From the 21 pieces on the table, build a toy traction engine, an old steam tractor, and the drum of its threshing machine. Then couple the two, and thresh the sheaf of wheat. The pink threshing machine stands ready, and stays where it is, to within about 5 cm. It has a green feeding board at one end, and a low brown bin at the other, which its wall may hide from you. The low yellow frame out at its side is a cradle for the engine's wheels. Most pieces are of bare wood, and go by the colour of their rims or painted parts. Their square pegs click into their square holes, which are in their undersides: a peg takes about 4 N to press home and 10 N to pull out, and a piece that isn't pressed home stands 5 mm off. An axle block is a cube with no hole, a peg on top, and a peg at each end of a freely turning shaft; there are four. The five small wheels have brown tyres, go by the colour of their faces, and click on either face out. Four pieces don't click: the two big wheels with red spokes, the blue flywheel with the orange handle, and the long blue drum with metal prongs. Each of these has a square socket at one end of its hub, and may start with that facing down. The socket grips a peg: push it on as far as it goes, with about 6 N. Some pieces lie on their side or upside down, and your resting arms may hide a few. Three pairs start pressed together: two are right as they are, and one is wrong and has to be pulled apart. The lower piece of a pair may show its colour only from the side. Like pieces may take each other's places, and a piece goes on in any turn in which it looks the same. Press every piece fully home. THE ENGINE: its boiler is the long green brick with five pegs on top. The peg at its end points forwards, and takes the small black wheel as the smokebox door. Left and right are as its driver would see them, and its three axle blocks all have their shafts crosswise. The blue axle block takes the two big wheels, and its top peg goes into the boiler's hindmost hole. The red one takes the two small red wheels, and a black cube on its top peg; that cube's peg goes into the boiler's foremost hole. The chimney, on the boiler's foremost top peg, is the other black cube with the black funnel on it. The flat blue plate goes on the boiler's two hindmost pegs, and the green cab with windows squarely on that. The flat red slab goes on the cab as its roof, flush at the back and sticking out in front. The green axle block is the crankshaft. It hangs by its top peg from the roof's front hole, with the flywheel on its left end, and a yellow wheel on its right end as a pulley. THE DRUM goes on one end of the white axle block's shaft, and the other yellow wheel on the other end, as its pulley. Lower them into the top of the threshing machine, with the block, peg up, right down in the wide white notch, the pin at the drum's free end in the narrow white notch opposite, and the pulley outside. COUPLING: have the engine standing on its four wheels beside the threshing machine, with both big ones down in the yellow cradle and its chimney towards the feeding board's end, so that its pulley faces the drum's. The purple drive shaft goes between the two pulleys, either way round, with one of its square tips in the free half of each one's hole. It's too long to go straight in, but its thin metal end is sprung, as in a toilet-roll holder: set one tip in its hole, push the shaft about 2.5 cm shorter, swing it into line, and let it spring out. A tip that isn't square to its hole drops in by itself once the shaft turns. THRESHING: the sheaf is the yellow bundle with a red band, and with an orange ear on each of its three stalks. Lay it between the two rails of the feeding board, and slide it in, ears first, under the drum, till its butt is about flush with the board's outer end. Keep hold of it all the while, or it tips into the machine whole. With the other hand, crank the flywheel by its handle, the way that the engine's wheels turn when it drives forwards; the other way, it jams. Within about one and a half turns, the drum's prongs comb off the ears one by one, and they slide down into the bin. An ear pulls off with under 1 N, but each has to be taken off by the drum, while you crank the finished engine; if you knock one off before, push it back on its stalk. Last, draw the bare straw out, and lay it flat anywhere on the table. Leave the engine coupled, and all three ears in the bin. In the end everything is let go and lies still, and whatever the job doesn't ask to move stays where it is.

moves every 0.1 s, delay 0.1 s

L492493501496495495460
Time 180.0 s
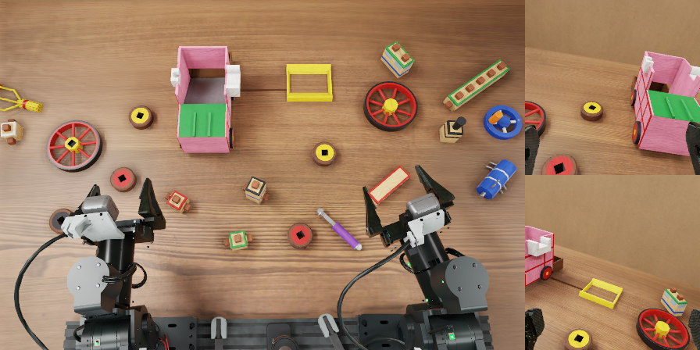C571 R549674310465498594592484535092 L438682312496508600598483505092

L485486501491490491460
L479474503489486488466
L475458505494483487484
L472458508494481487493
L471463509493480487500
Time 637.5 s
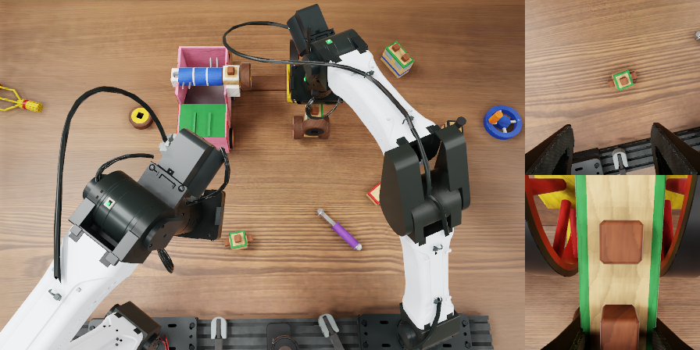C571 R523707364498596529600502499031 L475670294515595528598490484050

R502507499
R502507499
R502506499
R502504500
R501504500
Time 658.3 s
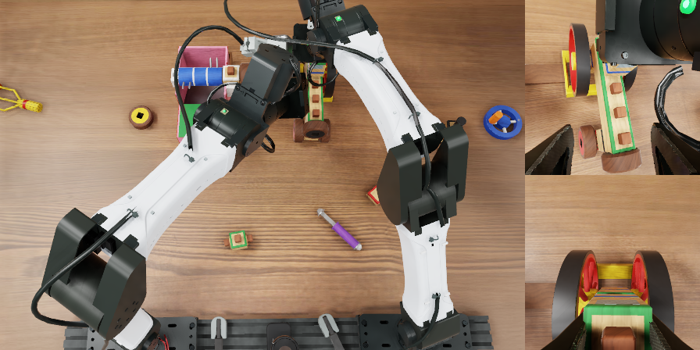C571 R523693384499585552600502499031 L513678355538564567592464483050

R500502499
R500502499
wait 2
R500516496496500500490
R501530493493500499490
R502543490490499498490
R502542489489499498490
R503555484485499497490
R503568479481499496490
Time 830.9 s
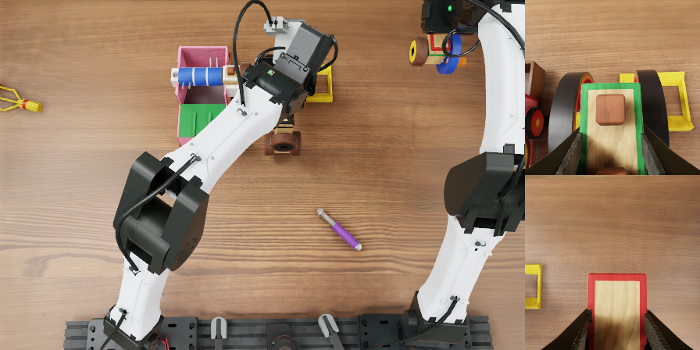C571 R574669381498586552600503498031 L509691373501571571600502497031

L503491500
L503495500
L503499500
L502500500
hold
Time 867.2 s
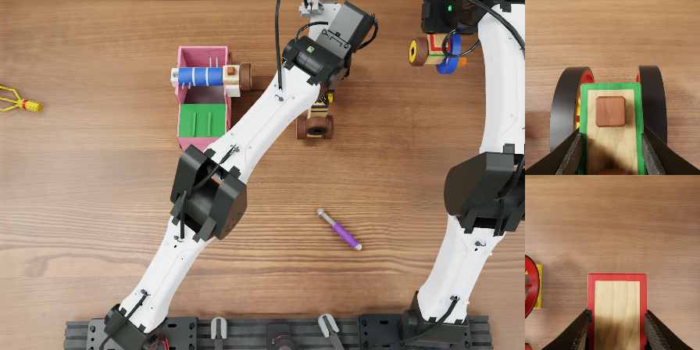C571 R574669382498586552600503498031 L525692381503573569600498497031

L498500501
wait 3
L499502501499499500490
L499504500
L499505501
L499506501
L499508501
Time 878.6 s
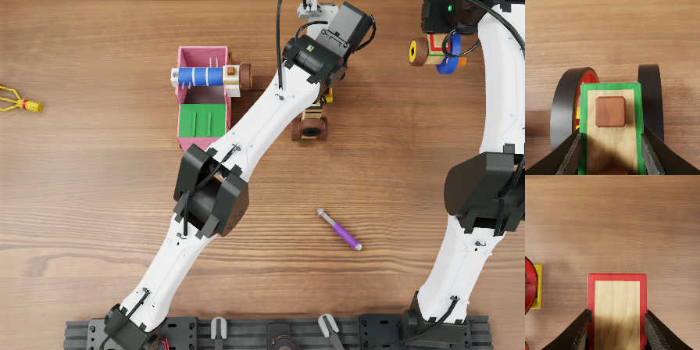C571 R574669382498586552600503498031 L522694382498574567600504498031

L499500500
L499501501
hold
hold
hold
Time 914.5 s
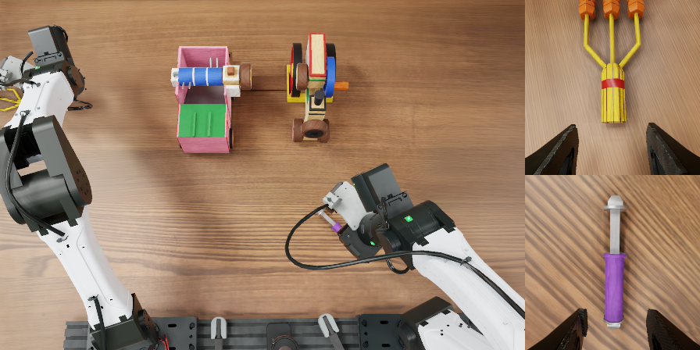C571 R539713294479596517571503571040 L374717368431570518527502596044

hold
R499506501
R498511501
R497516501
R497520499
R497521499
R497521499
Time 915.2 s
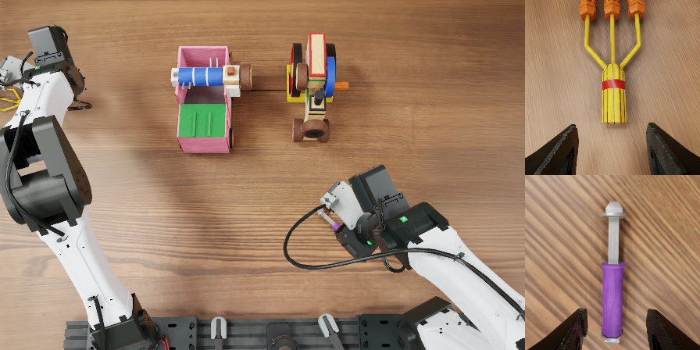C571 R538717296478596519570502571040 L373717368431570518527502596044

R498520499
R498518498
R499515498
R499511498
R499511498
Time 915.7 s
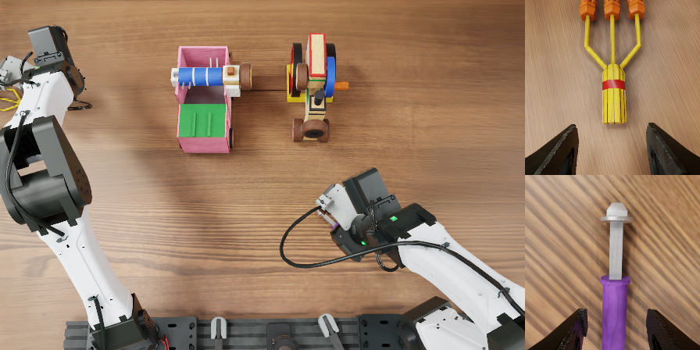C571 R537722296478596518570502571040 L373717368430570518527502596044

R499512498
R499513498
R499513498
R499510497
R500507497
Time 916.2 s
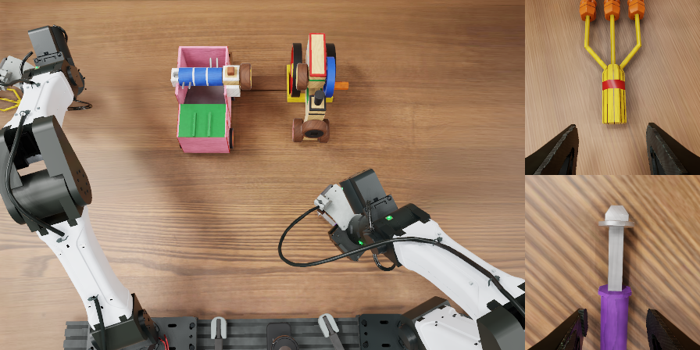C571 R536725297478596518570503571040 L373717368430570518527502596044

R500506497
R500505498
R500505498
R500505497
R500504497
R501503499
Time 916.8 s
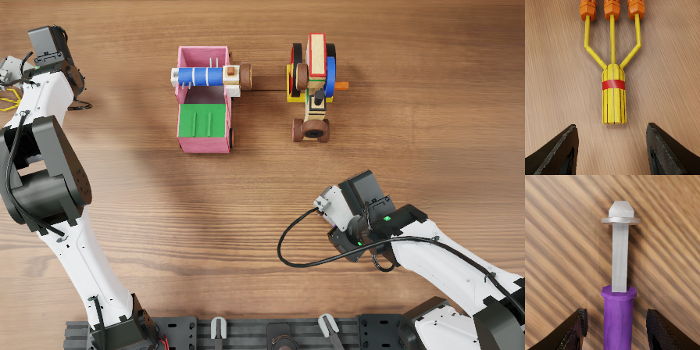C571 R536726296478596517570503571040 L373717368430570518527502596044

hold
hold
hold
R501500501501501500460
R500500500501501500460
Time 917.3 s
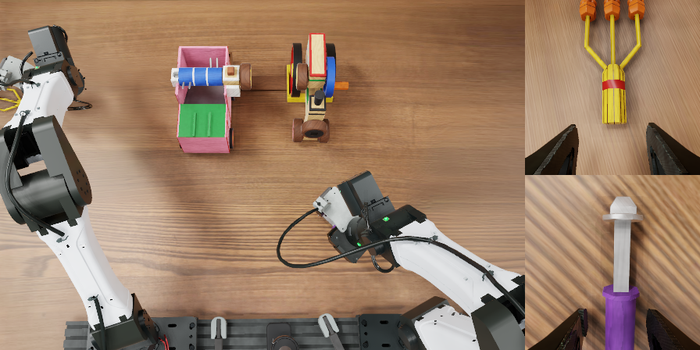C571 R536727296479596517571503571027 L373717368430570518527502596044

R500500500500501500485
R500499500500500500486
R500499500500500500486
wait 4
R500490501
R501482501
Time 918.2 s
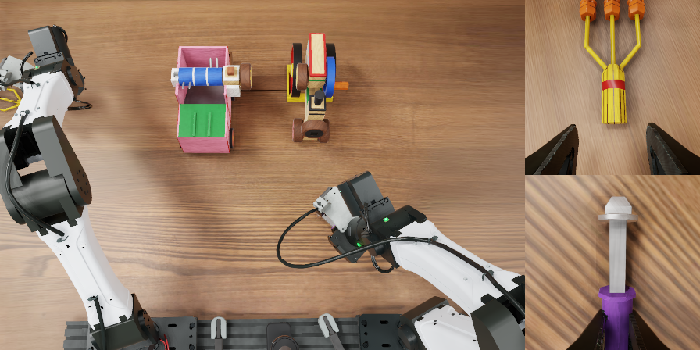C571 R537727296479596517571503570015 L373717368430570518527502596044

R496466513503497499490
R488452529508495500490
R482441546514490499490
R481439550515486497490
R481441552516483494490
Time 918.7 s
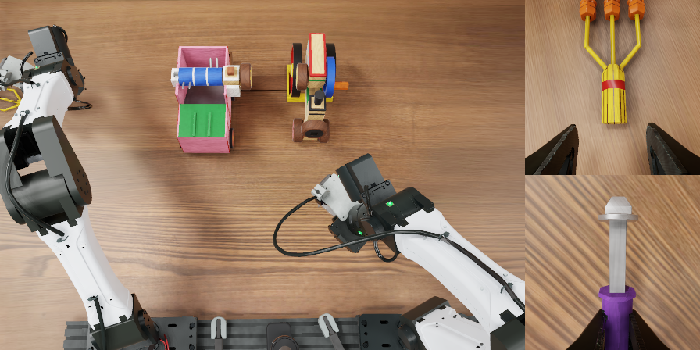C571 R535714301482597518568499573015 L373717368430570518527502596044

R482445552515481491490
R483449551515480489490
R483451552515480488490
R483453552515480487490
R483456551515480486490
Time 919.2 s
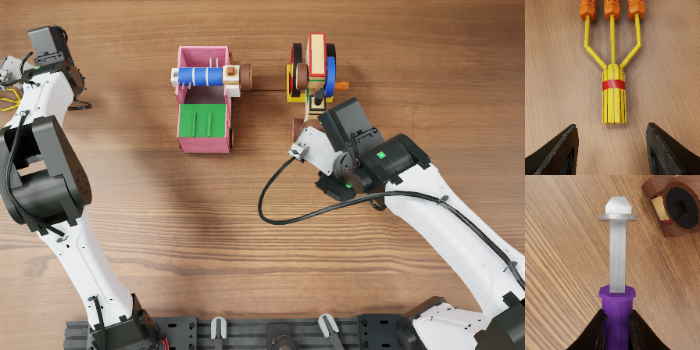C571 R528693321487594531550479584015 L373717368430570518527502596044

R483459550515480485490
R484461548514480484490
R485466545513481484490
R485470543513482484490
R489478533510486487490
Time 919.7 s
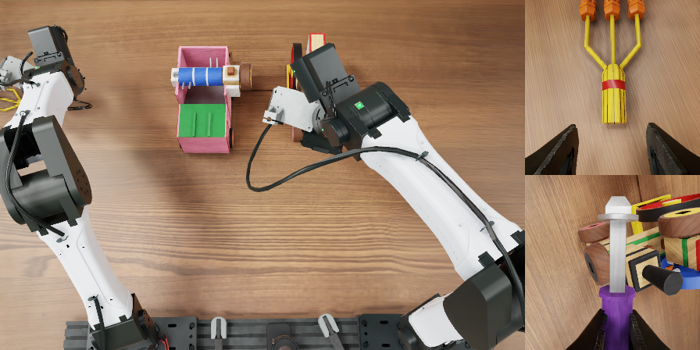C571 R521679340494589544525458587015 L373717368430570518527502596044

R488480532510486486490
R487479535510485485490
R488483530509488487490
R488486531509488486490
R485486535510487484490
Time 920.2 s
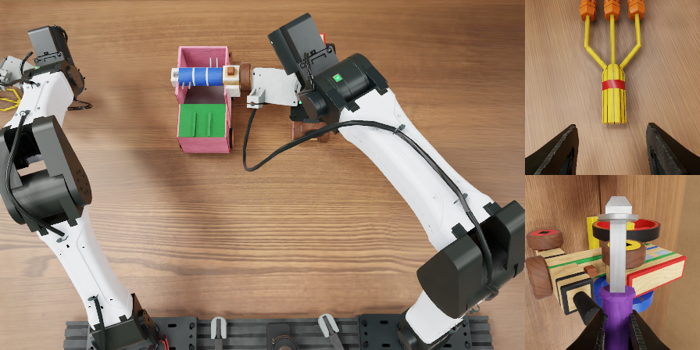C571 R517673352499584554503446584015 L373717368430570518527502596044

R481491542512485482490
R482497540512486481490
R488500529509489484490
R493505519506493488490
R495507514505495493490
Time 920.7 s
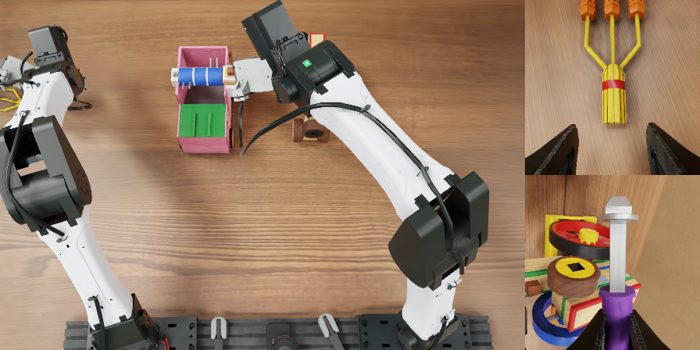C571 R511674364505578563479440577015 L373717368430570518527502596044

R496510511504496495490
R498518506501497495490
R500521503499498495490
R499519503499498495490
R498517503499498496490
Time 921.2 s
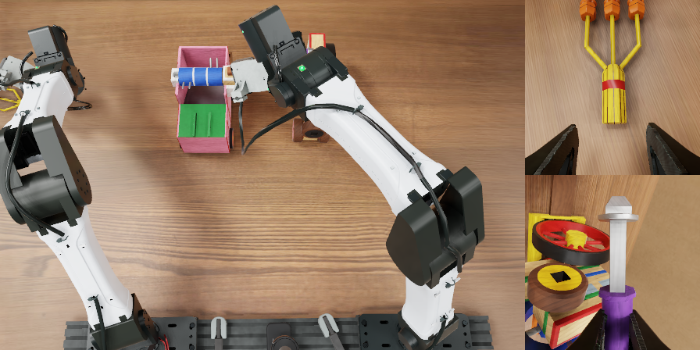C571 R510676367506574567475436573015 L373717368430570518527502596044

R498518503499498496490
R498518503500499496490
R498517503500499496490
R499514502499499496490
R500511502499499497490
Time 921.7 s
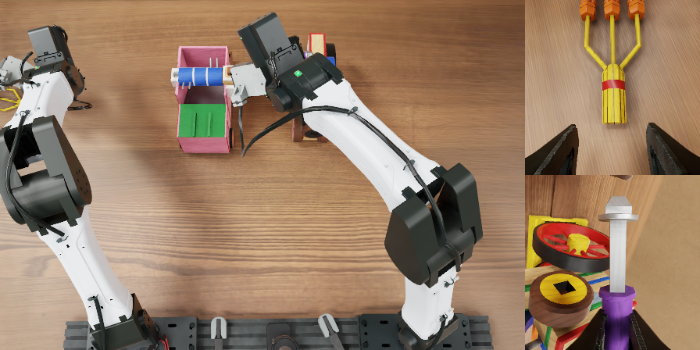C571 R509680368506574567473436572015 L373717368430570518527502596044

R500509502
R500509502
R500508502
R499507502
R500507502
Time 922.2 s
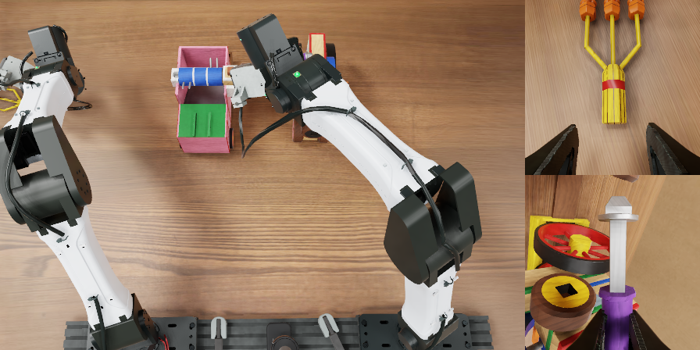C571 R509681368507574567472437572015 L373717368431570518527502596044

R500506501
R500503501
hold
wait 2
R499502501
R498505501500500501490
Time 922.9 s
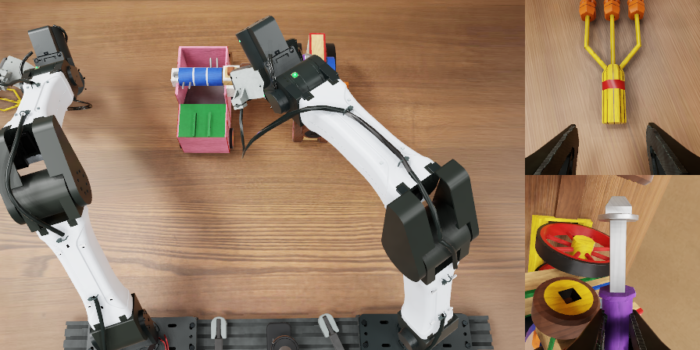C571 R509682368507574567471438572015 L373717368431570518527502596044

R499507500
R498509499499500502490
R497509499
R496507499
R497506499
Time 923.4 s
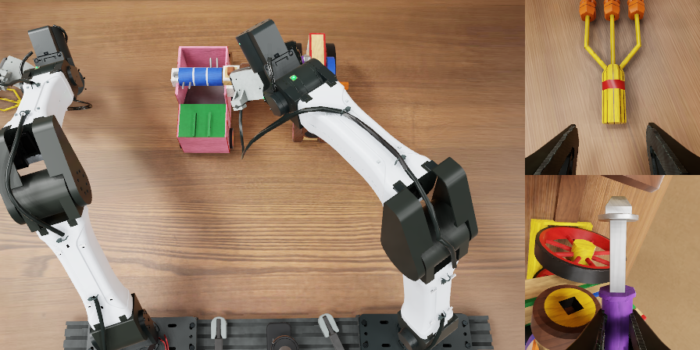C571 R509685369507574567471437572015 L373717368431570518527502596044

R497504499
R497502499
R498501499
R498501499
R498501499
R498501499
R498501499
R498501499
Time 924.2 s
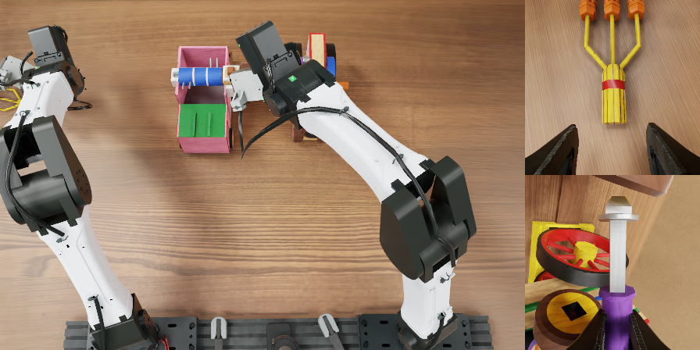C571 R509686369507574567472437572015 L373717368431570518527502596044

R498501499
hold
hold
hold
hold
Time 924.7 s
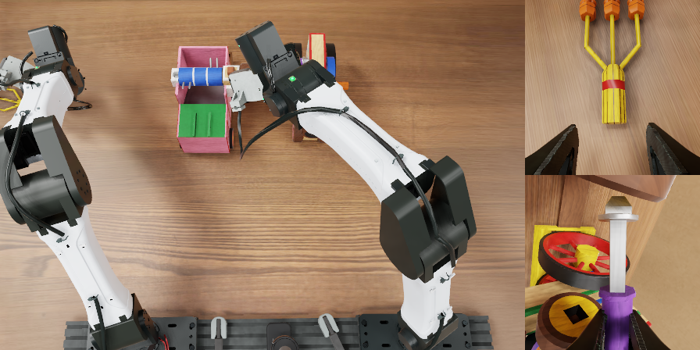C571 R508686369506574567472437573015 L373717368431570518527502596044

R500499500500500499490
R500499501500501497490
R500500501500502496490
R500499501500502495490
R496495504502502497490
R493492506504502499490
R488495506504502500490
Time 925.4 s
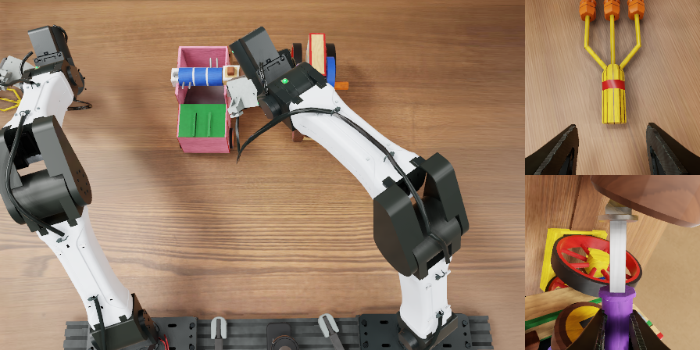C571 R507690367509576564469441575015 L373717368431570518527502596044

R485496506503502501490
R485497506503501503490
R485499504502501506490
R488499503501500508490
R492498504501500510490
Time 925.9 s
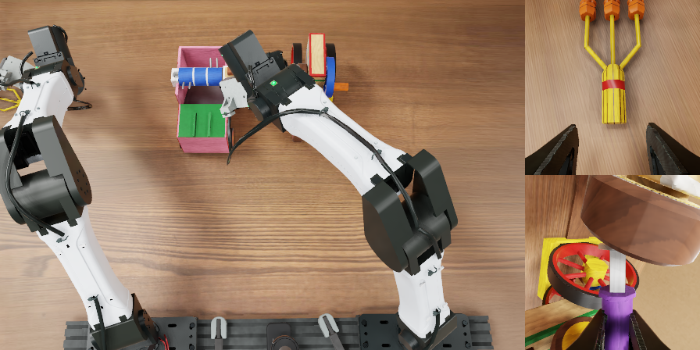C571 R504691368510575565471439574015 L373717368431570518527502596044

R495498503501500511490
R498499501500500510490
R500497500500500510490
R501492501501500511490
R503489501501500511490
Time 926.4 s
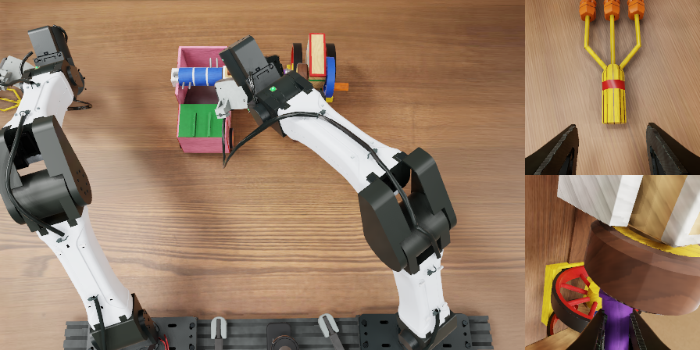C571 R501695369502576565477437574015 L373717368431570518527502596044

R502484501502500512490
R501480501503500513490
R500477501503500513490
R500476501503499513490
R500475502503499514490
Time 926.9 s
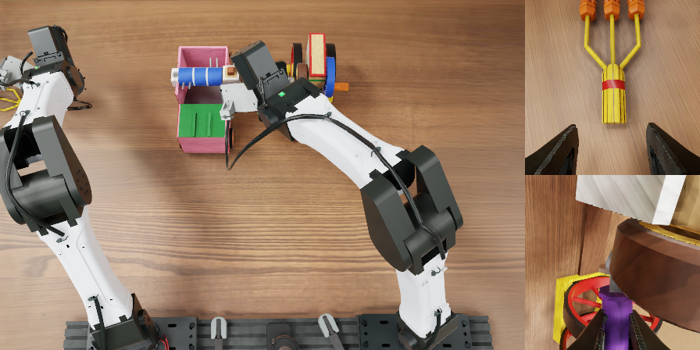C571 R501700368496577564484436575015 L373717368431570518527502596044

R500475502504499514490
R499475502504500513490
R499475502504500513490
R499474502504500513490
R500474502503499513490
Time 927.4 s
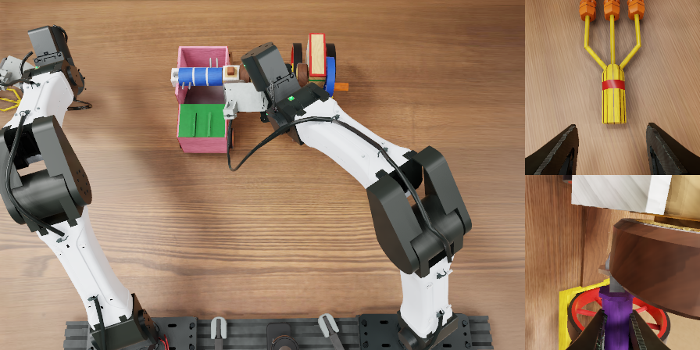C571 R501701368487575564491434575015 L373717368431570518527502596044

R500474502503499513490
R501474502504499513490
R501474502504499512490
R501473502504500510490
R500472502504500508490
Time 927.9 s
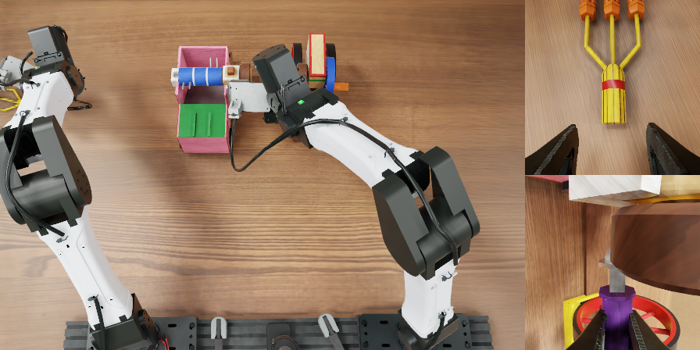C571 R501702368480574564498434575015 L373717368431570518527502596044

R500472502504500506490
R500471503505499506490
R501470503505499505490
R500474503504500505490
R500483503503500503490
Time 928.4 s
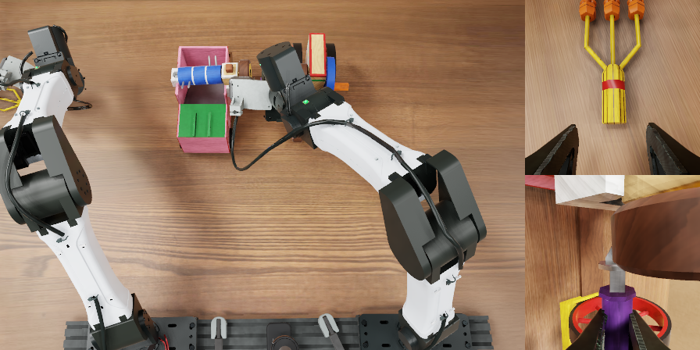C571 R501698368477572565501433574015 L373717368431570518527502596044

R500494502
R500499502
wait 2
R498501500
R496502500
R496504500
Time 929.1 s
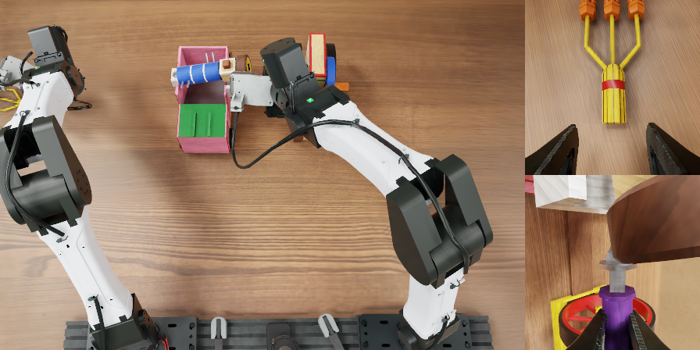C571 R501695369475570567502432573015 L373717368431570518527502596044

R497506500
R499508500
R499511500
R500513499
R500515498498500498490
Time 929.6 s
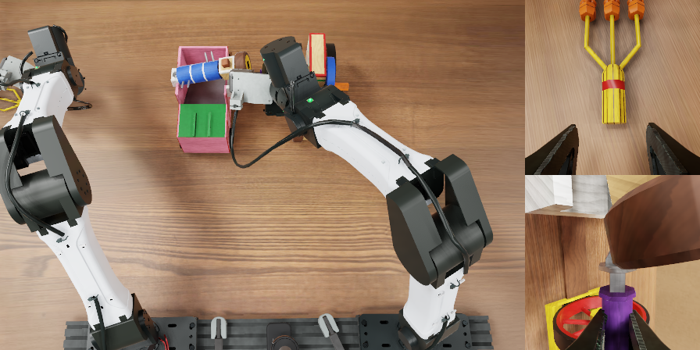C571 R501694370474569568503430572015 L373717368431570518527502596044

R501517498497500498490
R501519497497500497490
R501519497497500497490
R501519497497500497490
R501519497497500497490
R501519497497500497490
R501518497497500497490
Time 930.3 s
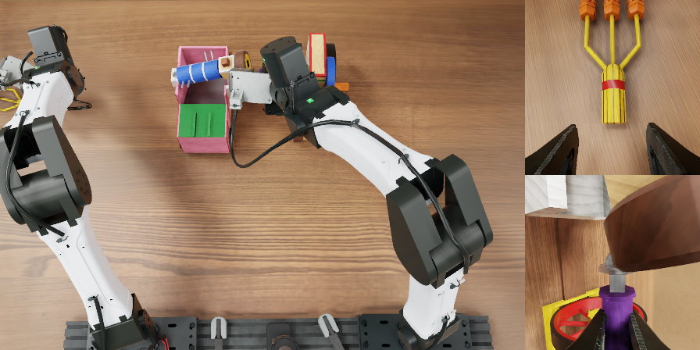C571 R501694370474568569504430571015 L373717368431570518527502596044

R501516498497500497490
R501512498498500498490
R500507499
R501505498
R501505498
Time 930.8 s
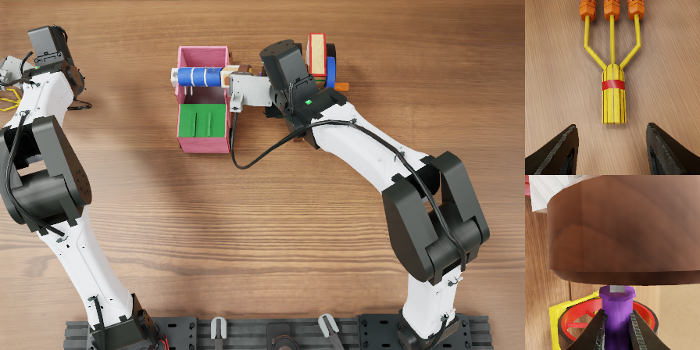C571 R501696370474569567503431572015 L373717368431570518527502596044

R500505498
R500505498
R500505498
R500504499
R500505498
R500504499
R500504499
R500504499
R500504499
R500504499
R501504499
R501504499
R500504499
R501503500
R501503500
R501504500
R501505500
R501506500
R502508500
R502509500
R503510500
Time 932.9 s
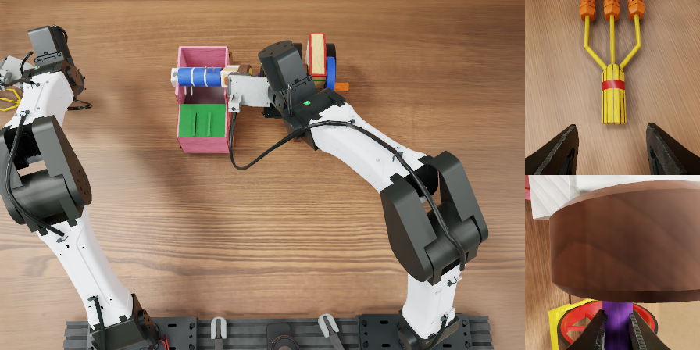C571 R500697370474569568503430572015 L373717368431570518527502596044

R504511500
R505512500
R506513500
R507514500
R507514500
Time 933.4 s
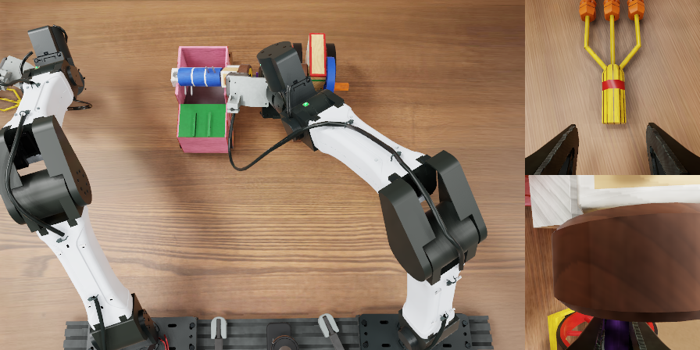C571 R499697370473568568503430571015 L373717368431570518527502596044

R507513500498501498490
R508513500498501498490
R508513499498502498490
R508513499497502498490
R509513499497502497490
